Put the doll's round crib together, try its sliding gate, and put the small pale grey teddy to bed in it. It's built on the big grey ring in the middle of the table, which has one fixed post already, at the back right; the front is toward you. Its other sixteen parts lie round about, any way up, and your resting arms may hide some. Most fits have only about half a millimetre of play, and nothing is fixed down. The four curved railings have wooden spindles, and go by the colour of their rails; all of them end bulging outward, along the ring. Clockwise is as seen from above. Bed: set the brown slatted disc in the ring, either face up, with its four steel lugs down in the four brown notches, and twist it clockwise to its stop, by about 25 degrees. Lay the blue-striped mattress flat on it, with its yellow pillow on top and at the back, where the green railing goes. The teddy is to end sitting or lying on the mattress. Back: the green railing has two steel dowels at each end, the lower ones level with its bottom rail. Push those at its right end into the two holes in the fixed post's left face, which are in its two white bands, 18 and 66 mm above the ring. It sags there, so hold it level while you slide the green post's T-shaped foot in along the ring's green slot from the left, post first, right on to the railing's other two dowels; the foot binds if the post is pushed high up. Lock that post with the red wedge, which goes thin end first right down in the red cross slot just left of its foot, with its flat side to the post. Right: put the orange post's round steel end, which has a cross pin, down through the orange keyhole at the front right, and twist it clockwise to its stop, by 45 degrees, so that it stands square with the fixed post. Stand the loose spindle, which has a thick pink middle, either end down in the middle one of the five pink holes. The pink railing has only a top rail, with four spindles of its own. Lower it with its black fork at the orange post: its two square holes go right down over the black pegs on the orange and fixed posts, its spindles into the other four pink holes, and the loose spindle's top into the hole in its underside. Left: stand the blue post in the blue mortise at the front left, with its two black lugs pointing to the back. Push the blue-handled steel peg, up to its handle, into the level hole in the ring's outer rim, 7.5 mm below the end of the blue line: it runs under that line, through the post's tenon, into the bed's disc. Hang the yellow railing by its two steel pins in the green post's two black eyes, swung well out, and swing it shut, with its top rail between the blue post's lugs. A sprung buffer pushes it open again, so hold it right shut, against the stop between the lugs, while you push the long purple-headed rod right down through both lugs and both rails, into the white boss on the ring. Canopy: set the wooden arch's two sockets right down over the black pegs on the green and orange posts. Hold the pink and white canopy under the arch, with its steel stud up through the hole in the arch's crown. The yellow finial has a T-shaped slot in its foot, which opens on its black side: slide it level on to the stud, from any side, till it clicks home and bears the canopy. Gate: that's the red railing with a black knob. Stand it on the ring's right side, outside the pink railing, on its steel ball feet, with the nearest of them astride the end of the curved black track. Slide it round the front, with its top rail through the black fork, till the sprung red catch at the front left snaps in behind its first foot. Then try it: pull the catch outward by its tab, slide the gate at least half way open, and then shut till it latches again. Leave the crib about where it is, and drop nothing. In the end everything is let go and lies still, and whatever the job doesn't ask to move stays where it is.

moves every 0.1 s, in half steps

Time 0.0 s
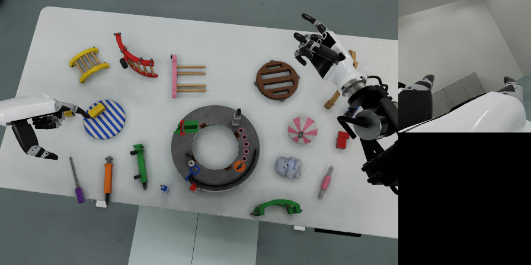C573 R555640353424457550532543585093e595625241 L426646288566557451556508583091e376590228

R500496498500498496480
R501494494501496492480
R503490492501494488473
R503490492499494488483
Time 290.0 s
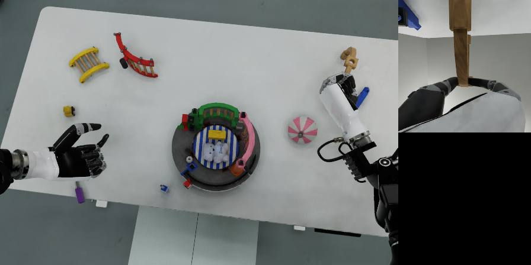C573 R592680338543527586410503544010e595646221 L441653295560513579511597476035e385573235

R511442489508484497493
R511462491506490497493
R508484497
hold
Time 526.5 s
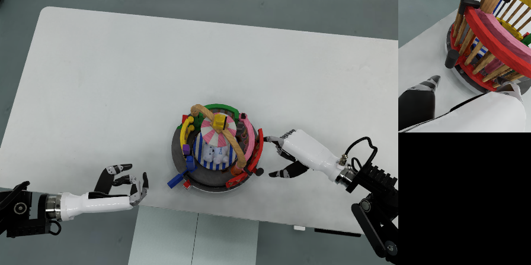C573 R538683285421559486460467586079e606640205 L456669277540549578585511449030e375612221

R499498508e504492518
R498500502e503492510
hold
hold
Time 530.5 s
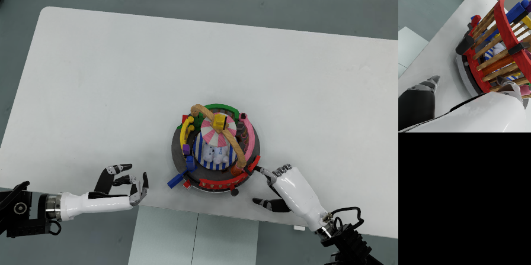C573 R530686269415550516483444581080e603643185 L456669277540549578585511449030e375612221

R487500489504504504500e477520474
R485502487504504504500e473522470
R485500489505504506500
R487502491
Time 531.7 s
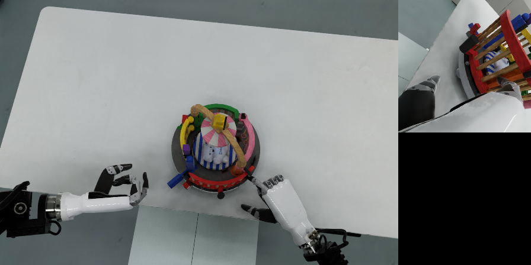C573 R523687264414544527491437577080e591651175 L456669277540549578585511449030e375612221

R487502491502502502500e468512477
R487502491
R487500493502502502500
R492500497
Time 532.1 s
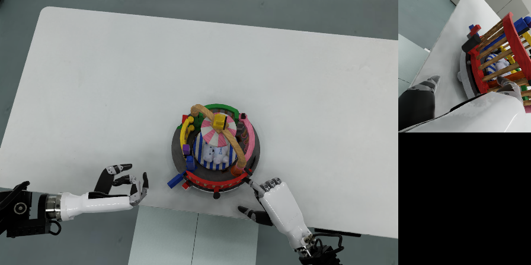C573 R521687263414543529493436576080e587652172 L456669277540549578585511449030e375612221

R496500498
hold
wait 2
R496500498
R496500496
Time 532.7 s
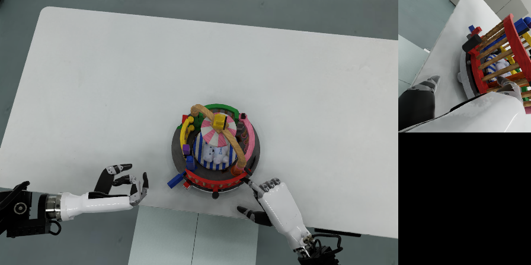C573 R521687263414543529493436576080e587652172 L456669277540549578585511449030e375612221

R496500496
R496500498
R496498498e487504491
R496498498e487504491
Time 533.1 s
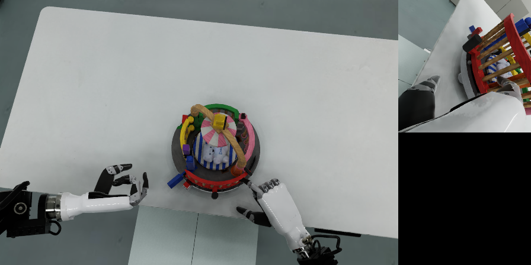C573 R521688263415543529493436576080e586653171 L456669277540549578585511449030e375612221

hold
hold
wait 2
R506496495
R513494491
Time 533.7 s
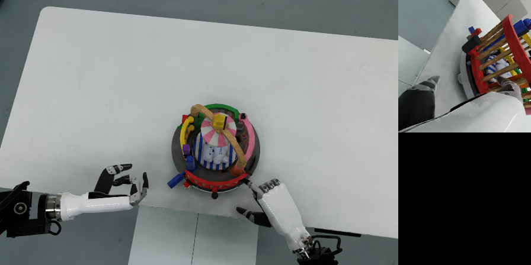C573 R521687262414543529494436576080e586652170 L456669277540549578585511449030e375612221

R528486481
R540478476
R554472481
R565470486
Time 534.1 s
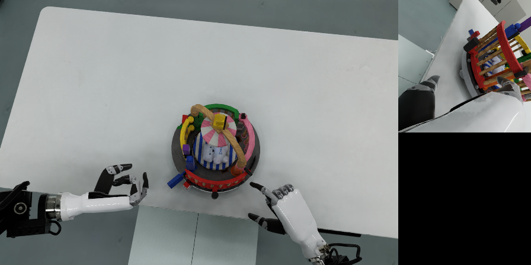C573 R529682259414542529494436576080e591646166 L456669277540549578585511449030e375612221

R557476490e525464484
R555476489e521464484
R555472491
R553476491
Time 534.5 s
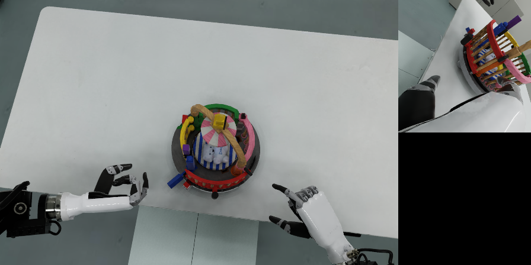C573 R540676257414542529494435576080e596639164 L456669277540549578585511449030e375612221

R532488495
R526492495
R528488495
R528488495
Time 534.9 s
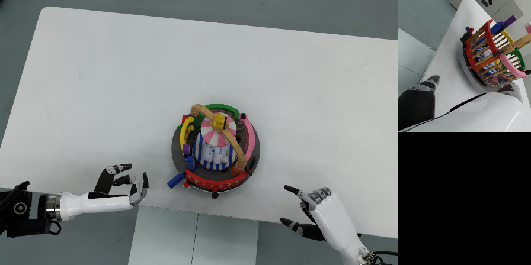C573 R545673256414542529494436576080e599634164 L456669277540549578585511449030e375612221

R524490498
R520492498
R518494498
R516494498e497496492
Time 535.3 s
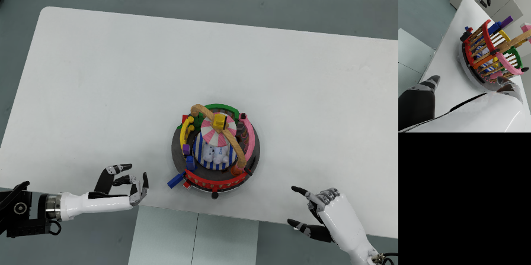C573 R548671255414543528493435576080e600632163 L456669277540549578585511449030e375612221

R516494498e497496492
R516494500
R512496501
R508500499
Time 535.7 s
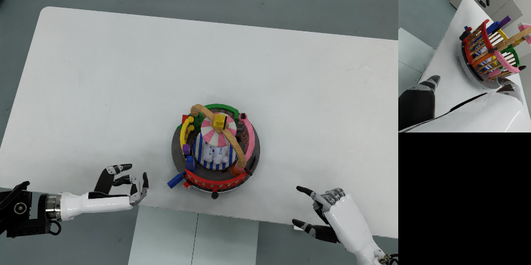C573 R550670255414542529493435576080e600631162 L456669277540549578585511449030e375612221

R504502500
R504502502
R504502502
R504502502
hold
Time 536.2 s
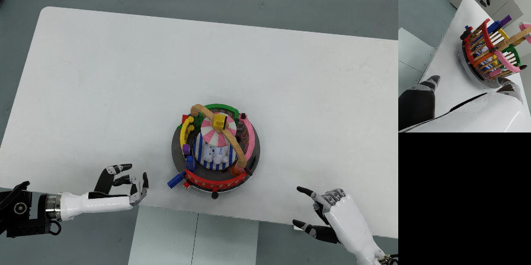C573 R551671255414543529493436576080e600631162 L456669277540549578585511449030e375612221

hold
hold
hold
hold
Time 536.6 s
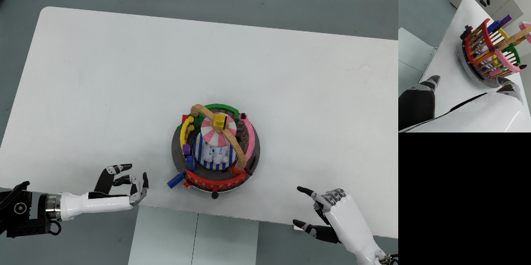C573 R551671255414543529493436576080e600631162 L456669277540549578585511449030e375612221

hold
hold
hold
hold
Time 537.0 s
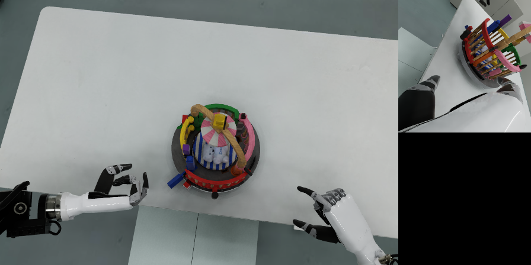C573 R551671255414543529493436576080e600631162 L456669277540549578585511449030e375612221

hold
hold
hold
hold
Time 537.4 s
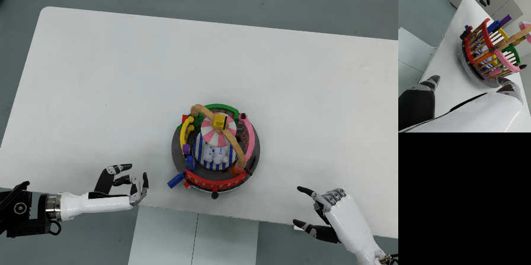C573 R551671255414543529493436576080e600631162 L456669277540549578585511449030e375612221

done
